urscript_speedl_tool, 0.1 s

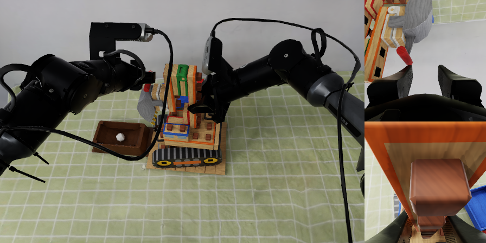R 3 489 364, -76 64 11, 14 -1 99, 31. L -126 402 383, 19 67 72, -98 7 20, 38. Camera 711, -4 84 54, 100 5 0

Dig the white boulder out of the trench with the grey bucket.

speedl(in_tool([0.000, 0.000, 0.000, 0.00, 0.00, 0.00]), a=5) # right
rq_move(186) # right
speedl(in_tool([0.046, -0.028, -0.017, 0.05, 0.21, -0.17]), a=5) # left
rq_move(157) # left
